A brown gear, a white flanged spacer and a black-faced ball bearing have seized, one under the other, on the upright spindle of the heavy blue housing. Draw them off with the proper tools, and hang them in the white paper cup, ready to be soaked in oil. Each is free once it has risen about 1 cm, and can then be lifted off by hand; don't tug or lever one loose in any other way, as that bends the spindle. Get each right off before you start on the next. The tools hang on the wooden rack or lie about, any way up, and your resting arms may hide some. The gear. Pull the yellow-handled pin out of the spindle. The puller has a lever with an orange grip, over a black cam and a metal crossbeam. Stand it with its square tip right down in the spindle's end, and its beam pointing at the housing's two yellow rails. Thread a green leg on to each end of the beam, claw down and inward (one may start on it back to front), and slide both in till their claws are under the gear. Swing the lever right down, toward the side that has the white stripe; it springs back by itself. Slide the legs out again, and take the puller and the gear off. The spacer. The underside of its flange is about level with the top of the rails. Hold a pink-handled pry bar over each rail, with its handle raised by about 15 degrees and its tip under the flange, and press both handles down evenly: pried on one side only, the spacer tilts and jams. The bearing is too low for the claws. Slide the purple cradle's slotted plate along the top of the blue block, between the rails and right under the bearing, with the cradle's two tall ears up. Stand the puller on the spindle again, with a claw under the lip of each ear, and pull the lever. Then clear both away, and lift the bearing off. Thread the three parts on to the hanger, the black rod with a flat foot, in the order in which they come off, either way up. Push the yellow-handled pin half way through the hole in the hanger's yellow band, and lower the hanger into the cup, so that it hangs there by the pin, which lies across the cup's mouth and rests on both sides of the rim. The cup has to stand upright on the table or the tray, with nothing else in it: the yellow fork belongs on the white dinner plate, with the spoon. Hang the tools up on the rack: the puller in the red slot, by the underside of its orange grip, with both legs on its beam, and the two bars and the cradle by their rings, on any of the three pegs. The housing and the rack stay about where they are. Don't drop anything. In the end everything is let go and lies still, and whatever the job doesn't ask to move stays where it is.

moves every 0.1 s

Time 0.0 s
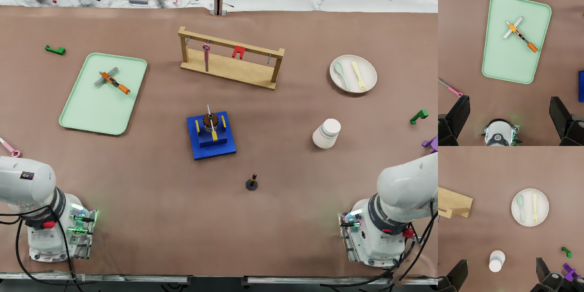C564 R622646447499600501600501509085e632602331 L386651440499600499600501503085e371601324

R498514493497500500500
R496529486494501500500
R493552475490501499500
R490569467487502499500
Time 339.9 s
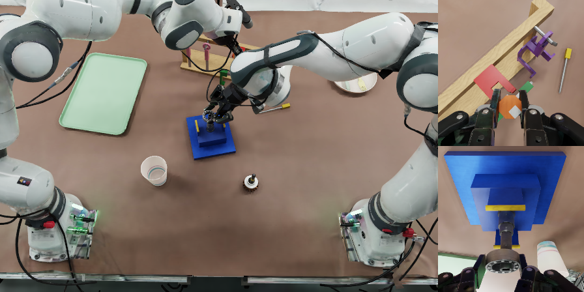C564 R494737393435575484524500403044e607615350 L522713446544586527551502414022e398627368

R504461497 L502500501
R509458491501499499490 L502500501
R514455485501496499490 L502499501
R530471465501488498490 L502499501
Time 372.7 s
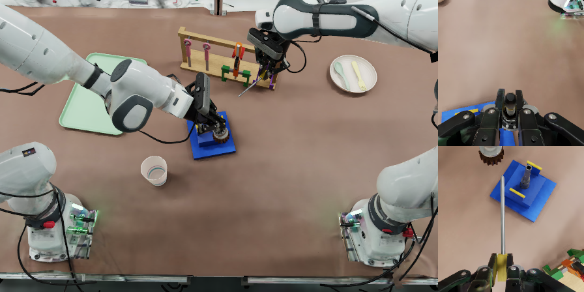C564 R542710416482597482429500571013e622605338 L507714371571570499499499400012e370612356

L499501503
L499500503
L499500502
L499500502
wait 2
R502502485500508500490
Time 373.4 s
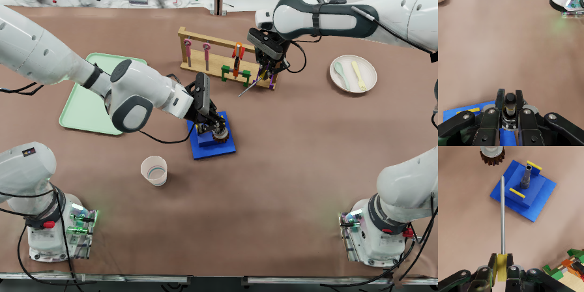C564 R541710416481597482430500571013e621605336 L507714371571570500500500400012e370611355

R505505470500515499490
R512509447501527498490
R518511429502536496490
R524512418503541495490
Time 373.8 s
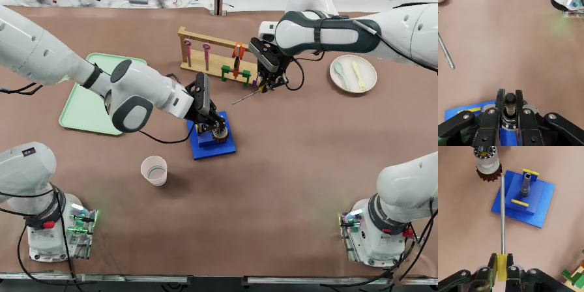C564 R541714402476595483450503586013e621603323 L507714372571571500500500400012e371611354

R528511414504542494490
R527508422505539495490
R524505432505535496490
R511501450505527497490
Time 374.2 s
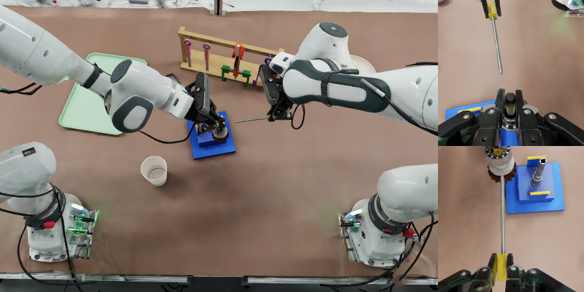C564 R547718379476597493486503599013e622603294 L507714372570571501500501400012e371610354

R497499464503520498490
R482496479502512499490
R472496488500506501490
R474496494499503502490
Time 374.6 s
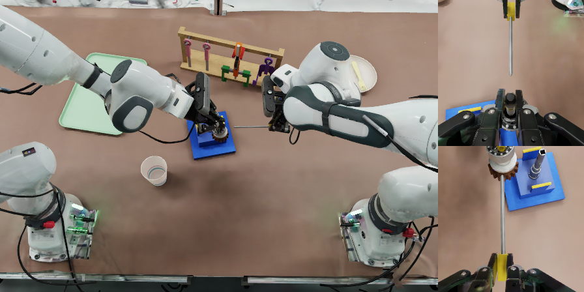C564 R547719373478598500499499600013e623606282 L507714372570571501500501400012e371610354

R478495496498501502490
R480495497497500502490
R481495497497500502490
R481495497497500502490
R482495497497500502490
R482495496497500502490
R482495496497500502490
R482495496497500502490
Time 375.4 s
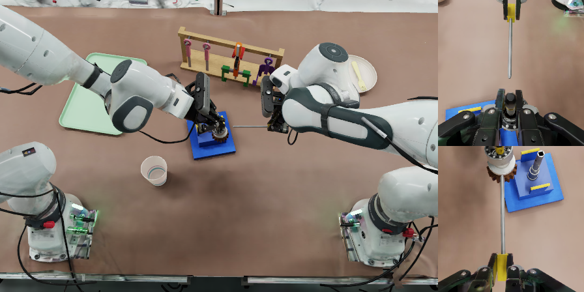C564 R546719373478598502500498600013e623606282 L507714372570571501500501400012e371610354

R482495496497500502490
R482495496497499502490
R483497496497499502490
R487499496497499501490
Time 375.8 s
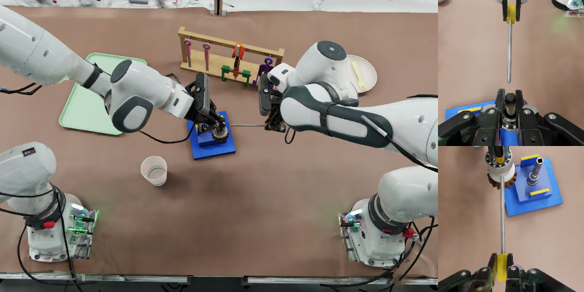C564 R543718373477597501500499600013e623606283 L507714372570571501500501400012e371610354

R491501496
R493501497
R494500497
R495500497
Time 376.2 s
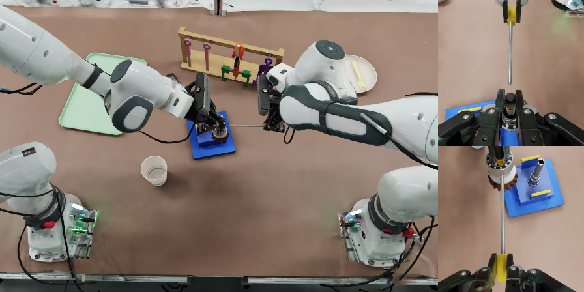C564 R543718372476597500501500600013e622605284 L507714372570571501500501400012e371610354

R495500497
R495500497
R495500497
R495500497
R495500498
R497500499
hold
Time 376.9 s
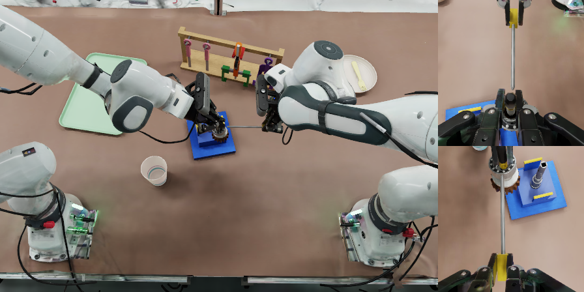C564 R541718372476597499500501600013e623605285 L507714372570571501500501400012e371610354

hold
hold
R501499502
R501499501
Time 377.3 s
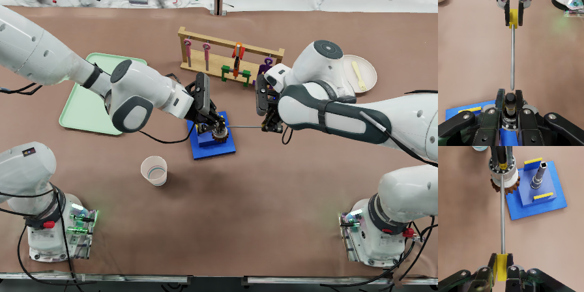C564 R541718372476597499500501600013e623605286 L507714372570571501500501400012e371610354

hold
hold
hold
R499500502
R496499502501499500490
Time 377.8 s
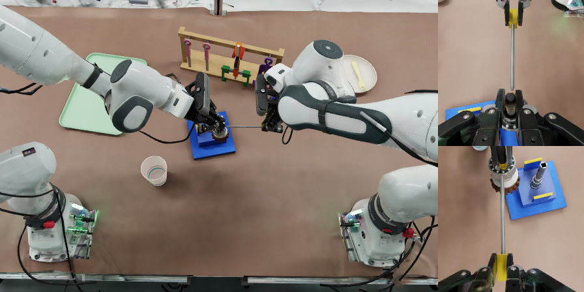C564 R541718372476597499500501600013e623605286 L507714372571571501500500400012e371611354

R493499503
R492499503502499500490
R494500503
R495500501
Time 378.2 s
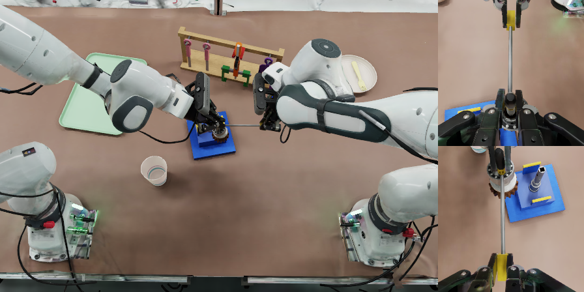C564 R539717373476597500499500600013e623604287 L507714372571571500500500400012e371611354

R497501500
hold
hold
hold
hold
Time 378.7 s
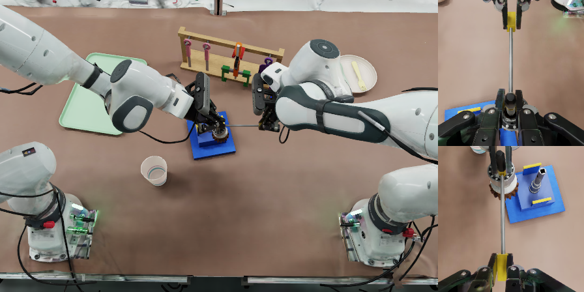C564 R539717372476597500499500600013e622604287 L507714372571571500500500400012e371611354

hold
R501501502
R502500502
R502500502
R502500502
R502500502
R502500502
R502500502
R502500502
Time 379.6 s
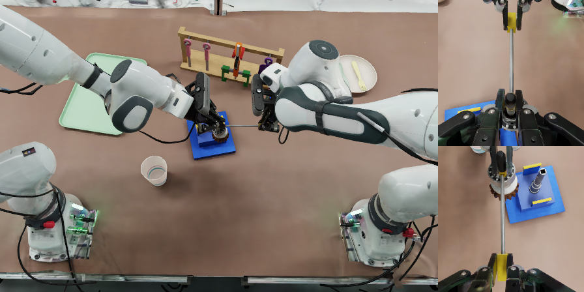C564 R538717372476597500499499600013e622604287 L507714372571571500500500400012e371611354

R502500502
hold
hold
hold
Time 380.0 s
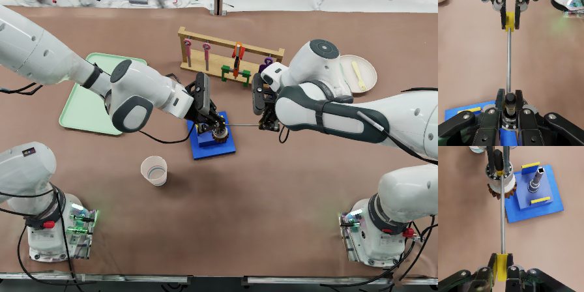C564 R539717373476597501499499600013e622604287 L507714372571571500500500400012e371611354

hold
hold
R500500498
R500499497
R500499497
R500499497
R500499497
R500499497
R500499497
R500499498
R500498498
R500498498
R500498498
R500498499
R500498499
R500498499
R500498499
R500498499
R500498499
R500498499
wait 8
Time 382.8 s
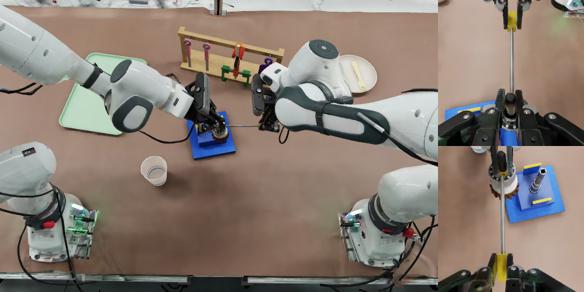C564 R539717372476597500499499600013e622604287 L507714372571571500500500400012e371611354

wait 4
R499501500
R498501500
R497501500
R495501500
R492501500
R489501500
R488501501
R486502501
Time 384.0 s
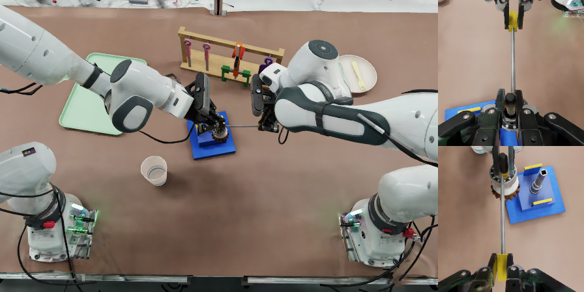C564 R538717372476597500499499600013e622605286 L507714372571571500500500400012e371611354

R484502502
R482501503
R479501504
R477500505 L502498501
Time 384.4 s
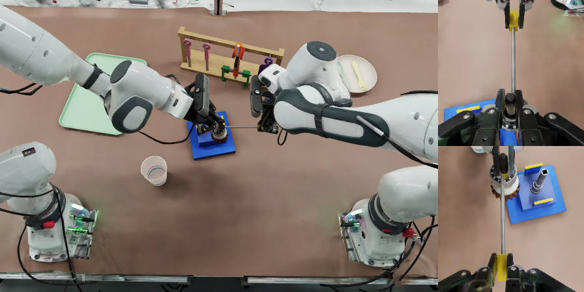C564 R538717371477597501500499600013e622605286 L506715371570571500500500400012e371611355

R475500505 L502498502
R473500505 L502497501
R470500504 L503497501
R469500504 L503496500
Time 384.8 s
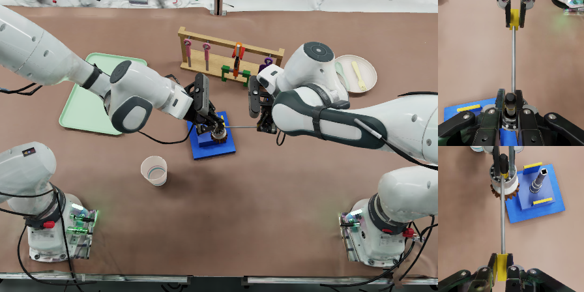C564 R537717371479598502500498600013e622605286 L506716372570571500500500400012e370611355

R467500504 L504496500
R464500504498499503490 L505495500
R463499504498499503490 L505494501
R461499504498499503490 L506493500
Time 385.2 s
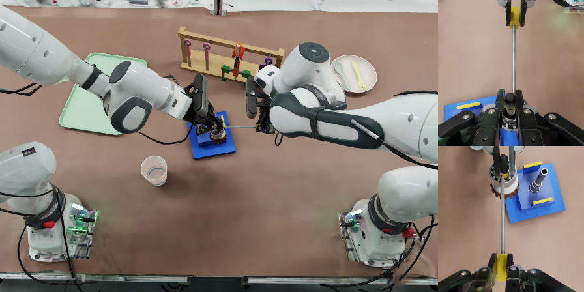C564 R536717371480598502500498600013e621605287 L505717372570572500500500400012e370611355

R500500500500500500490 L507491500
R500500500 L508490499
L509489499
L508491499
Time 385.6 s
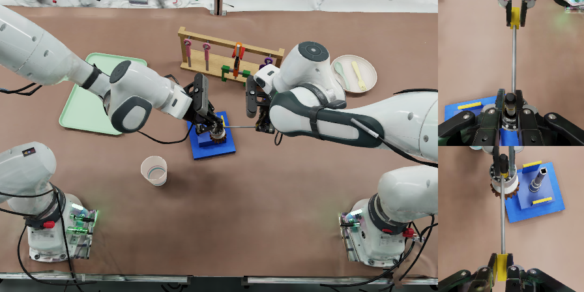C564 R536717372481598502501498600013e621604288 L505716372570572501501500400012e370611355

L507492498
R498501499 L507492498
L506493497
L506493497
R502500500 L506493497
R505500501500499501490 L506493497
R508499501500499502490 L506493498
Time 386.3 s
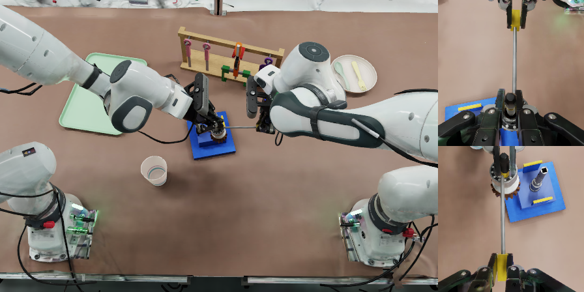C564 R537717371481598502500498600013e621604288 L506716372570571501500500400012e371611355

R510499502499499503490 L505494498
R512499502499499503490 L504495498
R514500502499498503490 L502497498
R511500501
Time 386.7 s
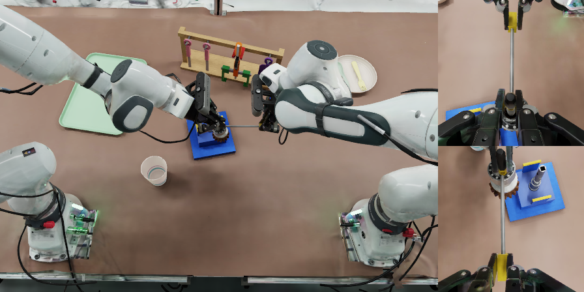C564 R539717372478597501500499600013e623604287 L507714372571571500500501400012e371611355

R508500500
R505500499 L499502500
R503500499 L499502500
R503501499 L499502500
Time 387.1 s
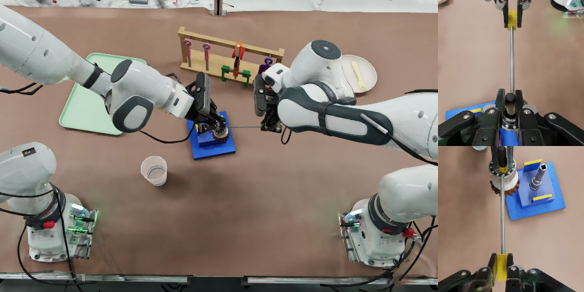C564 R540717372477597500499499600013e623605286 L507714372571571500500501400012e371611354

R503501500 L499502500
R502501500 L499502500
L499502500
L498502500
L498502500
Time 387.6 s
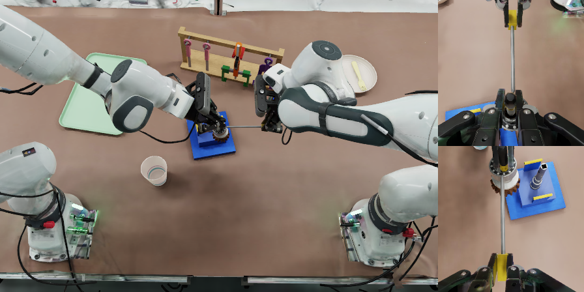C564 R541717372477597500499499600013e624605286 L507714372571571500500501400012e371611354

L498502500
L498502500
L498502500
L498502500
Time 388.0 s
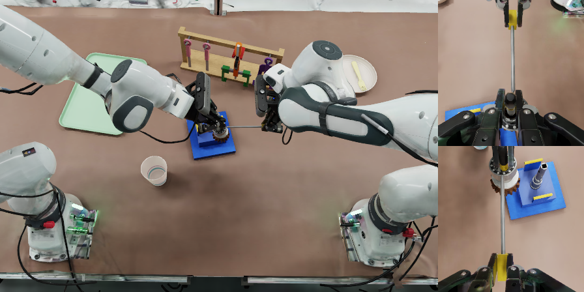C564 R541717372477597500499499600013e624605286 L507714372571571500500501400012e371611354

L498502500
L499502500
L499502500
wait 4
R498499501
R496499502
R494498503
R491498503500501500490
R491498503
R492498503
R492499503
R492499503
R492499503
R492499503
R493499503
R493499503
R493500503
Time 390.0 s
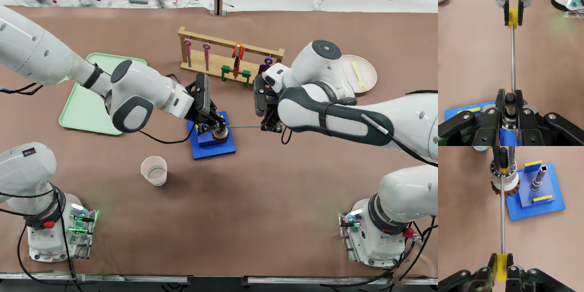C564 R540717372477597500498499600013e624605286 L507714372571571500500500400012e371611355

R494500503
R495501503
R495501503
R495501503
R495501503
R495501503
R496501503
R497501503
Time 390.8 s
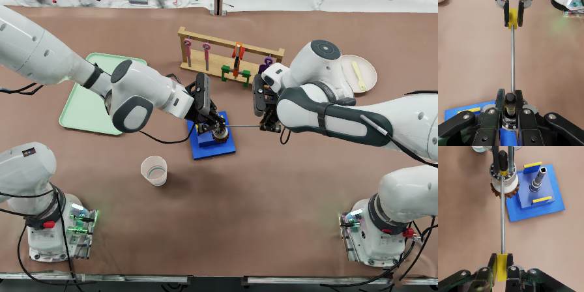C564 R539716372477597501499499600013e623605286 L507714372571571500500500400012e371611355

R498502503
R498502503
R498502502
R498502502
R498503502
R498503502
R499503502
R499503502
R499503502
R498503502
R498503501
R498503501
R498503501
R498502502
R498502502
R499502502
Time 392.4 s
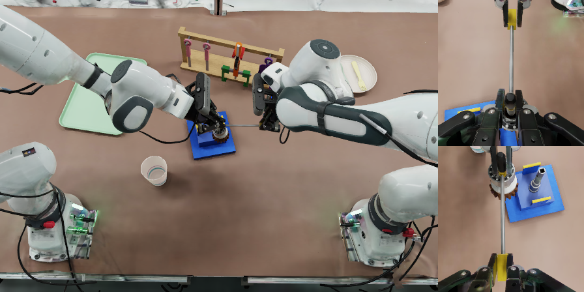C564 R539716372476597501500499600013e623605286 L507714372571571500500500400012e371611355

R499502502
R500502502
R500502502
R499502502
R499502502
R499502502
R499502502
R499502502
R499503502
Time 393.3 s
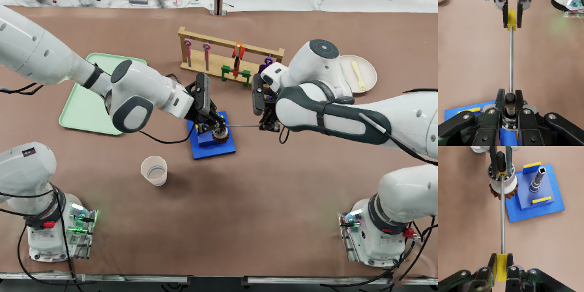C564 R539717372477597500500500600013e623604287 L507714372571571500500500400012e371611355

R498503502
R499502501
hold
hold
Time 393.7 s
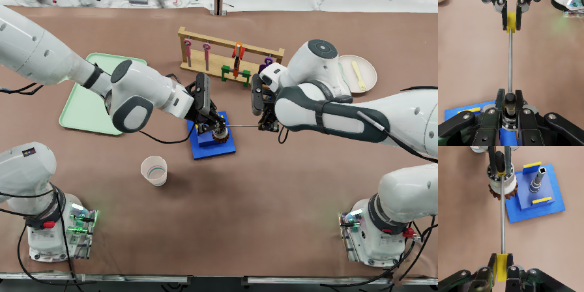C564 R538717372477597500500500600013e623604288 L507714372571571500500500400012e371611355

hold
R500500501
R499500501
R497500501
R497500500
R496500500
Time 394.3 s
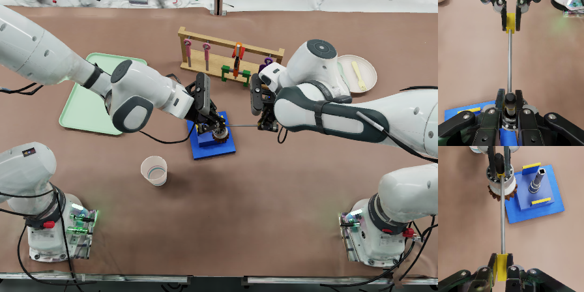C564 R538717373477597500500499600013e622604288 L507714372571571500500500400012e371611355

R496500500
R497500500
hold
hold
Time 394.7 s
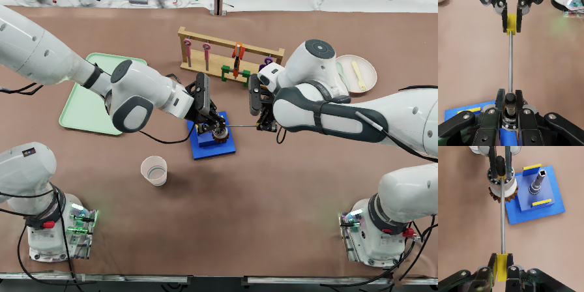C564 R537717372477597500499500600013e622604289 L507715372571571500500500400012e371611355

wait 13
R499500501
R496500501
R495500501
R493500500
R492500500
R491500500
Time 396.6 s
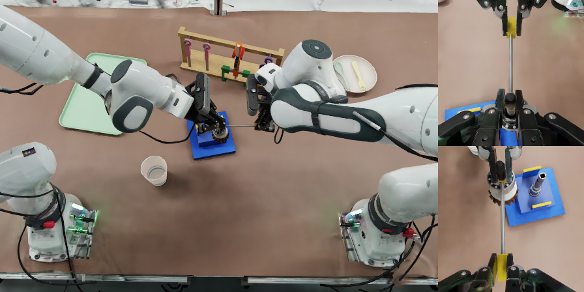C564 R535717372477597501499499600013e621604290 L507715372571571500500500400012e371611355

R490500501
R490500501
R490500501
R490500501
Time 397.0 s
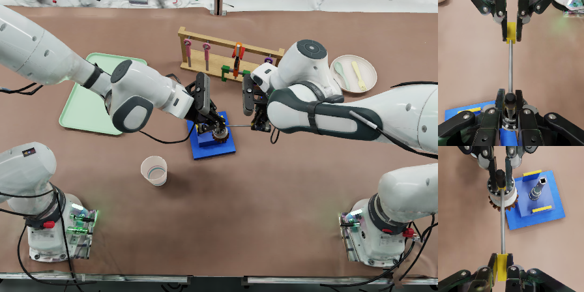C564 R533717372477597501499499600013e621603292 L507715372571571500500500400012e371611355

R490500500
R491500500
R490500500
R490500501
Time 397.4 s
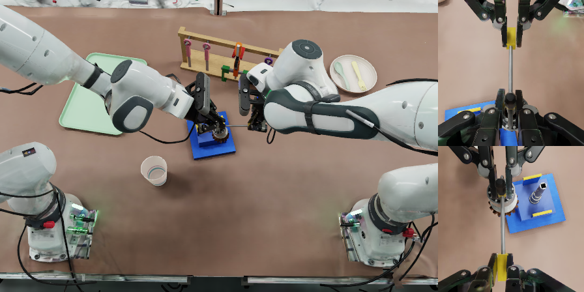C564 R530717372477597501500499600013e620603294 L507715372571571500500500400012e371611355

R491500501
R490500501
R490500501
R491500501
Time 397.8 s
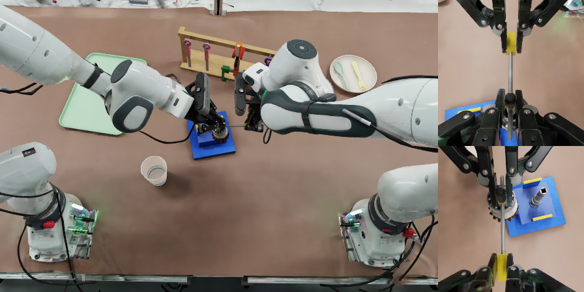C564 R527717372477597501499499600013e619603296 L507715372571571501500500400012e371611355

R490500501
R490500501
R490499501
R490499500
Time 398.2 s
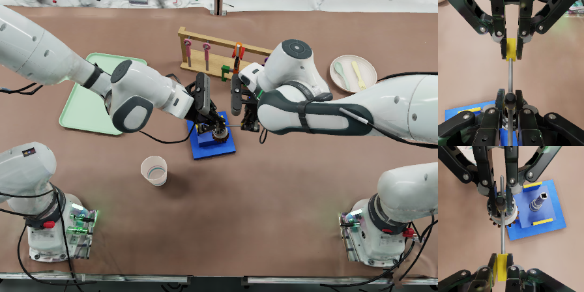C564 R524717372477597500500499600013e618602299 L507715372571571501500501400012e371611355

R490500500
R491500501
R493500501
R496500501
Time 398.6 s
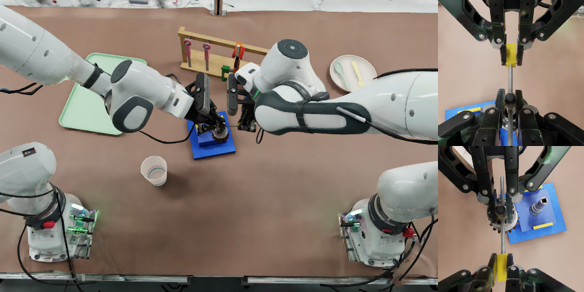C564 R522717372477597500500499600013e618602301 L507715372571571501500501400012e371611355

hold
hold
hold
hold
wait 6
